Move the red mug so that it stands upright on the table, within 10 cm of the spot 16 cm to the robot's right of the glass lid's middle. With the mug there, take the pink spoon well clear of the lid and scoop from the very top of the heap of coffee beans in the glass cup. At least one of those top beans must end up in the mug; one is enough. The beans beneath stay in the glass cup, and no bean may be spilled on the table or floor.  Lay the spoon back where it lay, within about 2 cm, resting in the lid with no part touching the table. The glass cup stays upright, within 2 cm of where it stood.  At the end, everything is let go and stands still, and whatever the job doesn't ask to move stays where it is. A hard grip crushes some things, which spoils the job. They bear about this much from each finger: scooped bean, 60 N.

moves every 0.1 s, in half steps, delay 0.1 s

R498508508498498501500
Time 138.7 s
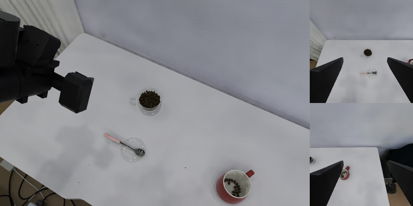C559 R589592259538563568587501451087 L458602330538566565587498451087

R493532532494492506500
R484566563487486510500
R468602588481480516500
R451632598476474519500
R433658600473472521500
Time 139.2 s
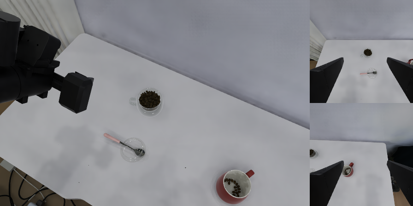C559 R584608272525573564592503460086 L458602330538566565587498451086

R417676588471470522500
R405686568468470521500
R399682546470472520500
R405668524472476516500
R415644506475480512500
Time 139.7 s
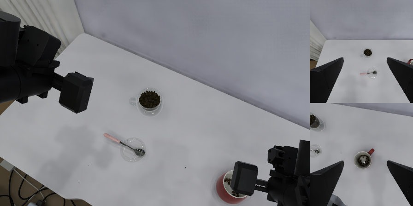C559 R561654288496589545598513482086 L458602330538566565587498451086

R437610495480486509500
R462566495489492504500
R485524497
hold
R501496502
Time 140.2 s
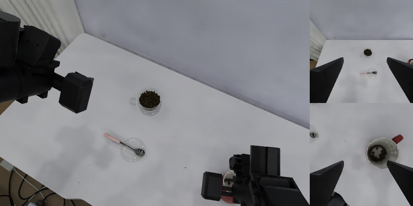C559 R550673287488594533598517489086 L458602330538566565587498451086

hold
R502496503
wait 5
R499512503500498500460
R501522509500496500460
R501526509498496501473
R500522507498496501494
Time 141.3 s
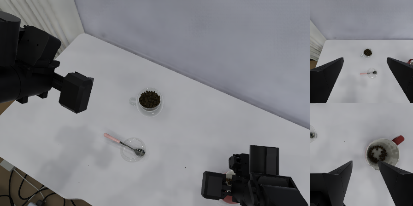C559 R550676288487594533598517490042 L458602330538566565587498451086

R500520507501496502496
R500518507501498502486
R500516507500498500500
R500516507
R500516504
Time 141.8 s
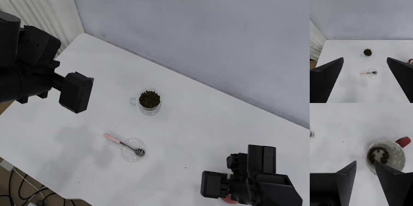C559 R550680290486594532598518492033 L458602330538566565587498451086

R499512505500498500500
R500510504
R499510503500498500490
R500510504500498500490
R499510503
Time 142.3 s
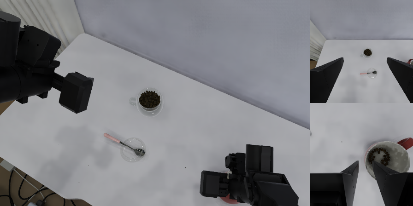C559 R550683291486594532598517493022 L458602330538566565587498451086

R499510503
R499508503
R498508504500496500500
R499508505
R499508505
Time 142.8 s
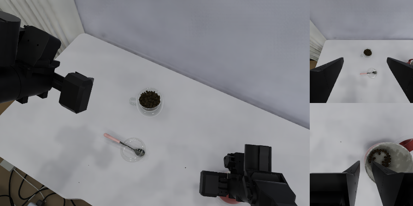C559 R550685292485594532598517495021 L458602330538566565587498451086

R500510504
R501510502
R499508503
R499504503
hold
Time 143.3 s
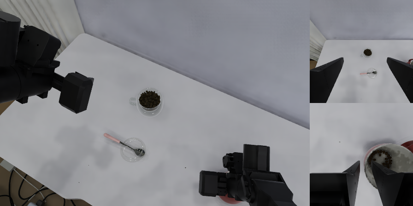C559 R550687293485594532598517496021 L458602330538566565587498451086

hold
hold
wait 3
R499502498500498500479
R500500500500498500479
R502502499500500500492
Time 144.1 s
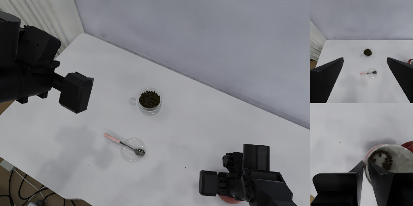C559 R550687293485594532598517496005 L458602330538566565587498451086

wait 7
R500492500
R500484500
R492470502
R484456505
R474450511
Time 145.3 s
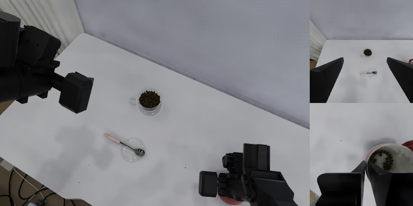C559 R549684292485594530598517496003 L458602330538566565587498451086

R469452511
R479468508
R494486506
R502494503
R502494503
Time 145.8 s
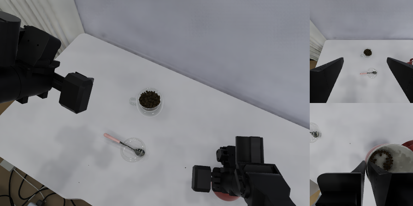C559 R544678293485594531598517496003 L458602330538566564587498451086

R500494504
R500494504
R499496503
R501498502
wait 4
R480502509500494500498
R425508526500478500498
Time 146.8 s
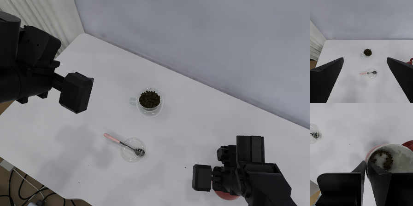C559 R544677294485594531598517496003 L458602330538566564587498451086

R359516541500460500498
R320524537500450500498
R325524522500454500498
R379518507500468500498
R449508500500486500498
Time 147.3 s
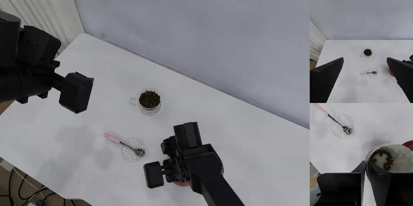C559 R509682301475594525594517529003 L458602330538566564587498451086

R494502501
R505500501
hold
hold
hold
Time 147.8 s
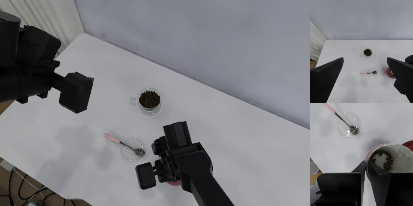C559 R506683301475594524593517532003 L458602330538566565587498451086

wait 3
R499506498
R499508498
R498508501
R500508500
R501508502
R500510500
R500510500
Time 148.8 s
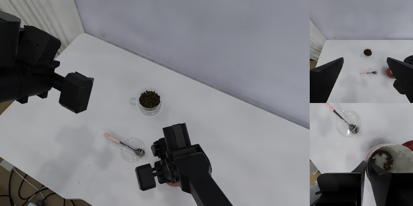C559 R506685301475594524593517532003 L458602330538566565587498451086

R498510501
R500510500
R500508500
R500506500
R502506499
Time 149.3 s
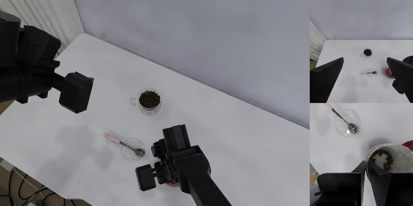C559 R506687301474594524593517532003 L458602330538566565587498451086

R501504497
R502504499
R501506497
R499506498
R502502499
R502502499498500501526
R499502498498500501526
R500502500500500500521
hold
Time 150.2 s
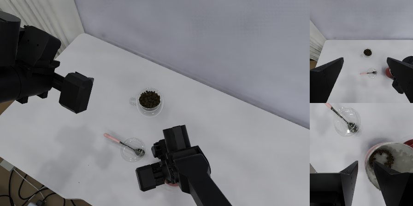C559 R506688301474594524593518532029 L458602330538566565587498451086

hold
hold
R504486495
R508474490
R519452484500502500500
R529438478
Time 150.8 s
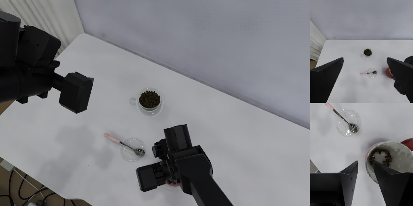C559 R507684300474594524593517532029 L458602330538566565587498451086

R547432470500510500500
R563436465500516500500
R574440461500520500500
R579438460500520500500
R580436458501520502500
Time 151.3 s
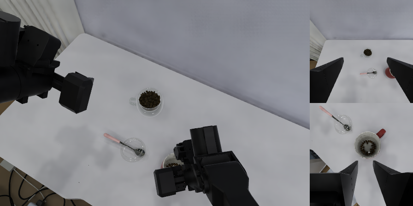C559 R521667292477594527596517522029 L458602330538566565587498451086

R581438457500522500500
R580438458500522500500
R578438459500522500500
R578440459500520500500
R580440458500520500500
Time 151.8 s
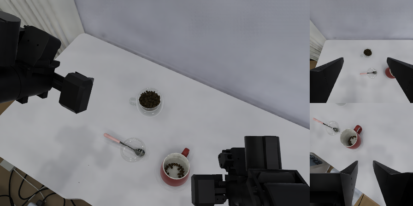C559 R541651282483594531598517503029 L458602330538566565587498451086

R576442460500520500500
R573444462500518500500
R552460474502514499500
R532474483502508499500
R512490493
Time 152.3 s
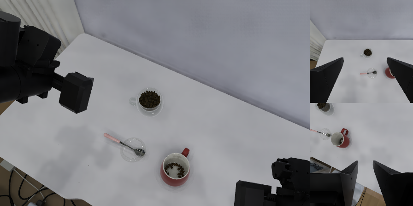C559 R558638274488593533598517488029 L458602330538566565587498451086

R503496498
hold
hold
L503502501
L503510505500504504500
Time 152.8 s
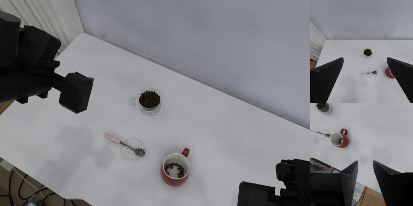C559 R559637273488593533598517487029 L458602330538566564587498451086

L507522512503510510500
L512534516505516513500
L515544521505520516500
L514554524505522520500
L517566525506526522500
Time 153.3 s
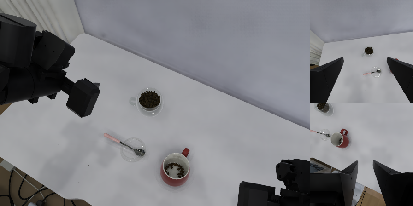C559 R559637273488593534598517487029 L460610333539568562580507441086

L517572525510530524500
L516582523511534526500
L514588520511538526500
L509592516511538526500
L507596512512540528500
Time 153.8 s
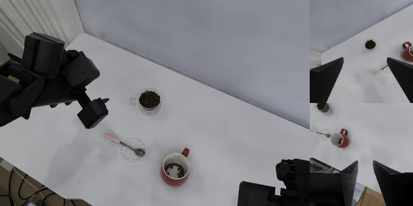C559 R559637273488593534598517487029 L464630339541572555556527422086

L506598506512542528500
L502598499512544528500
L499596494514544527500
L497594488514544524500
L494592482513542522500
